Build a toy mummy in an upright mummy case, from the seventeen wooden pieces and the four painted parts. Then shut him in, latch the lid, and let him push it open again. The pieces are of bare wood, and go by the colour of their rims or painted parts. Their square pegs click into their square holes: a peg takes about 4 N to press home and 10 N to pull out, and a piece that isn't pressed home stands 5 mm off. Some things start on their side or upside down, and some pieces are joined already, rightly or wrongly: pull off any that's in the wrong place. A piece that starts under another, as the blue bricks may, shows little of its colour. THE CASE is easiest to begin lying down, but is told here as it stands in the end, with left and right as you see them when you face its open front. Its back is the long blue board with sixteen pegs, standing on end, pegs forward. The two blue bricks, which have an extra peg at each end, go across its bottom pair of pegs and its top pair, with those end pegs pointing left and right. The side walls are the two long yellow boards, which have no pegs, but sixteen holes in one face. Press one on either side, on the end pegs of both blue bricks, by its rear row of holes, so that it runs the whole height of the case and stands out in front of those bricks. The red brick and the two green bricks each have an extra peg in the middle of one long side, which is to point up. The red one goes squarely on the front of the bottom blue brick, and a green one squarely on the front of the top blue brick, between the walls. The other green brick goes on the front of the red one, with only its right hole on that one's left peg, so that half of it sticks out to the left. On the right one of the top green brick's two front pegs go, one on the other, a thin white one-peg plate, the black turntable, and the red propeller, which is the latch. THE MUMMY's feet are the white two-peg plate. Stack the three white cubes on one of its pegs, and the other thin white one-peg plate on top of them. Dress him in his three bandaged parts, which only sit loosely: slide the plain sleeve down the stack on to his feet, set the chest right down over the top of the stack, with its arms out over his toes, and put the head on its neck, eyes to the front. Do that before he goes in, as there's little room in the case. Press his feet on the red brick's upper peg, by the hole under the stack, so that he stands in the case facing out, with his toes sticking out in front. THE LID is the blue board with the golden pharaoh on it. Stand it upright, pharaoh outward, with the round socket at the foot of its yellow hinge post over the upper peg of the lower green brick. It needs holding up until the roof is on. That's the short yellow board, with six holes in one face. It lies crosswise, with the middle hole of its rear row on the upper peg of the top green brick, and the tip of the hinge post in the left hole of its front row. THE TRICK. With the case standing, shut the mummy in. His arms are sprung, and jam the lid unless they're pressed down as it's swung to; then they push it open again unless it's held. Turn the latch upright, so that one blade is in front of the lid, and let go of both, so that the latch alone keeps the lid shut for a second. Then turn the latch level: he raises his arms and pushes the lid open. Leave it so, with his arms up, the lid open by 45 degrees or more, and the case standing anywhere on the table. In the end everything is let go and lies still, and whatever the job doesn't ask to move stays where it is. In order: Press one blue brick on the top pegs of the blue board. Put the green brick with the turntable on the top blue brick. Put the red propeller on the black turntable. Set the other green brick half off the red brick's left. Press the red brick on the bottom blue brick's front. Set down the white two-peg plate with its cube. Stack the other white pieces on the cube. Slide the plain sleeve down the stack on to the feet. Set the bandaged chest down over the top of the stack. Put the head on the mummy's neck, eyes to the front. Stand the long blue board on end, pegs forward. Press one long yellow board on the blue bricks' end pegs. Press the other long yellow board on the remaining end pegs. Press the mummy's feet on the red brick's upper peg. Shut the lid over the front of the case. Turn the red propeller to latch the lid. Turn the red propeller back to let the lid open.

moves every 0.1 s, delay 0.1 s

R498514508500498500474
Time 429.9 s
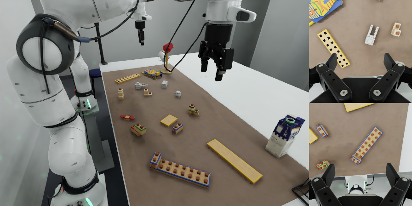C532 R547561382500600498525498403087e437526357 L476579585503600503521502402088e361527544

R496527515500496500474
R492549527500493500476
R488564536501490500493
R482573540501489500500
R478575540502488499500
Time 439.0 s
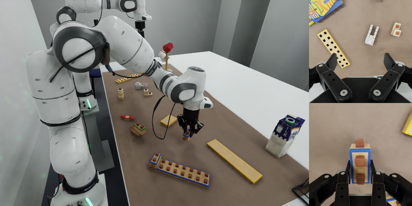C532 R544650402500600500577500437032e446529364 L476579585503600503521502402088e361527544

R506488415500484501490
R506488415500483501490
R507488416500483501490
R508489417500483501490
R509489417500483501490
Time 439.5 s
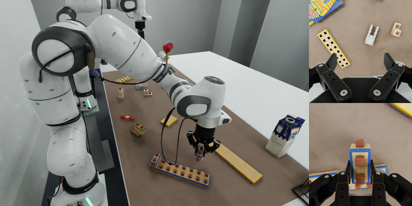C532 R550648372500600500587500450032e445528358 L476579585503600503521502402088e361527544

R506501441500487501490
R503513464500491501490
R500515487500494501490
R500513499500495501490
R500509502500496500490
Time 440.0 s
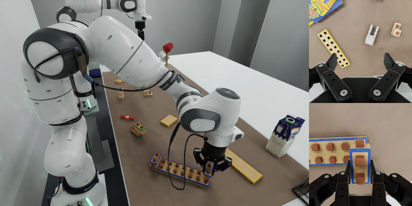C532 R552650352499600499591500459032e446528355 L476579585503600503521502402088e361527544

R500504502501496500490
R500501503501496500490
R499500503501496500490
R499500503
R499500503
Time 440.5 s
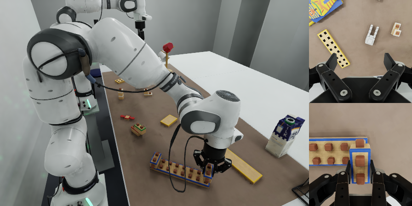C532 R552650352499600499592500462032e447529355 L476579585503600503521502402088e361527544

hold
hold
hold
hold
hold
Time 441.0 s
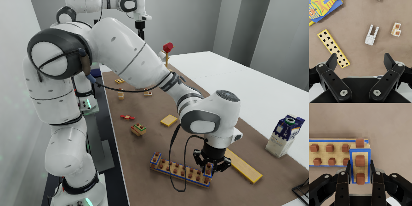C532 R552650353499600500593501463032e447529356 L476579585503600503521502402088e361527544

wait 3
R500504500
R500508500
R500508500
R501509499
R501510499
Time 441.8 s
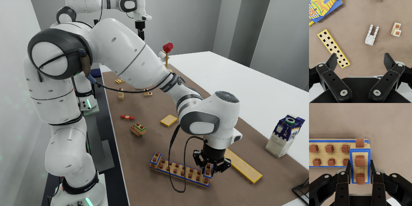C532 R552652353499600500593500463032e448529356 L476579585503600503521502402088e361527544

R501511499
R501512499
R501512499
R501509499
R501506499
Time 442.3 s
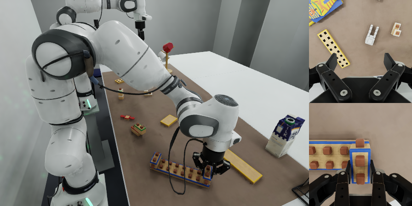C532 R552654353500600500593500463032e449529356 L476579585503600503521502402088e361527544

R500505500
R500505500
R500505500
R500505500
R500505500
R500504500
hold
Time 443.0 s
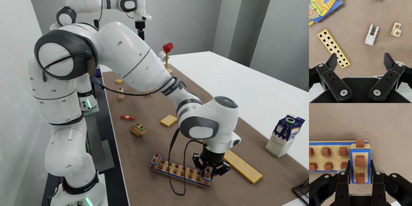C532 R552656353499600500593500463032e450529356 L476579585503600503521502402088e361527544

hold
R498507499
R496514499500500501490
R494520499500500502490
R492524498500500503490
R491526498499500504490
R490527498499500504490
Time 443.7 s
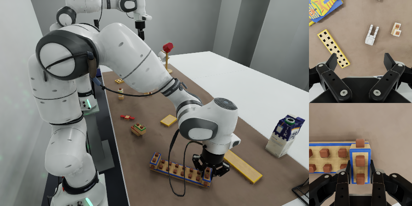C532 R552657353500600500593500463032e451530356 L476579585503600503521502402088e361527544

R490527498500498506490
R491527498500496508490
R490527498498497507490
R490527498494497506490
R490527498495502503490
